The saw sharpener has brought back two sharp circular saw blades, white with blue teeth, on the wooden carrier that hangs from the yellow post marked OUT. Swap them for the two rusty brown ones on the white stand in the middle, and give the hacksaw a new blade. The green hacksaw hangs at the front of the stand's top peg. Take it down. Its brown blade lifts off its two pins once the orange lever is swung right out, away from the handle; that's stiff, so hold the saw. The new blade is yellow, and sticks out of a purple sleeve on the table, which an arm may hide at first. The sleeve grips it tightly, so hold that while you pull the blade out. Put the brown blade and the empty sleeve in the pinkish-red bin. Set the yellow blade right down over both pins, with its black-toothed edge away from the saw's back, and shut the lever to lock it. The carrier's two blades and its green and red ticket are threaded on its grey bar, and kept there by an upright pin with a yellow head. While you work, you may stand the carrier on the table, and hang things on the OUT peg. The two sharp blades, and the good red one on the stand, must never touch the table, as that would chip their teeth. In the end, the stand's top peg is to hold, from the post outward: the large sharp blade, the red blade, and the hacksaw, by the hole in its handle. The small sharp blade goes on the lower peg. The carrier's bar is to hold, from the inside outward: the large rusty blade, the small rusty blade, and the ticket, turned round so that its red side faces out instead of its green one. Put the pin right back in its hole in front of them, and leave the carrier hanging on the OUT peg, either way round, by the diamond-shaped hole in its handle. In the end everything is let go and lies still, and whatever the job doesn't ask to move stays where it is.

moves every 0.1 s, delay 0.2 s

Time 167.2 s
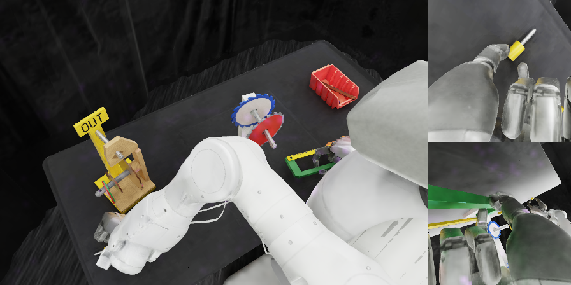C556 R578723378444582486538511408011e682643377 L428731319446581476459500591026e504626321

R475481510478516503491 L498501499
R478481509477516504491 L500502500
R481482508477516505491 L500503500
R484484507477515505491 L500503499500500500473e491495491
R486485506477515506491 L500503500500500500473e489493489
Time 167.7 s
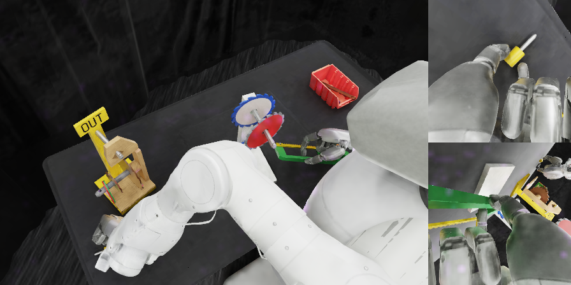C556 R566713383433569473510472404011e680646378 L427734319447581475458500591026e500625318

R487487506476515506491 L498501500501499501488
R488489505476515506491 L499500500500500500488
R489491504476515506491e494500506 L500495500500500500488
R490493503476514505491e493499507 L500490499e494485493
R491493504477514505491 L500485502502499498490e490478487
